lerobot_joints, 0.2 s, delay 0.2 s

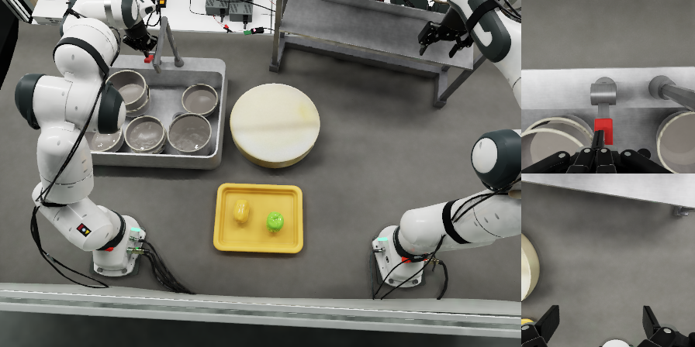R joints 0 -1 -1 -94 0 86 4, 519 -522 438, -11 1 -99, -6 -100 0, 89. L joints -37 29 39 -93 -19 115 6, 668 468 223, 0 0 -100, 0 -100 0, 1. Camera -190 7 1220, 35 0 -94, 4 -100 1
{"right_j1.pos": 0.1, "right_j2.pos": -1.2, "right_j3.pos": -0.7, "right_j4.pos": -93.7, "right_j5.pos": -0.2, "right_j6.pos": 86.2, "right_j7.pos": 4.2, "right_grip.pos": 100, "left_j1.pos": -37.1, "left_j2.pos": 28.9, "left_j3.pos": 39.1, "left_j4.pos": -92.6, "left_j5.pos": -18.7, "left_j6.pos": 114.6, "left_j7.pos": 6.3, "left_grip.pos": 1}

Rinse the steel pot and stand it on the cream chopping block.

{"right_j1.pos": 0.1, "right_j2.pos": -1.2, "right_j3.pos": -0.7, "right_j4.pos": -93.7, "right_j5.pos": -0.2, "right_j6.pos": 86.2, "right_j7.pos": 4.2, "right_grip.pos": 100, "left_j1.pos": -41.1, "left_j2.pos": 16.0, "left_j3.pos": 41.1, "left_j4.pos": -103.1, "left_j5.pos": -10.6, "left_j6.pos": 114.7, "left_j7.pos": 5.2, "left_grip.pos": 52}
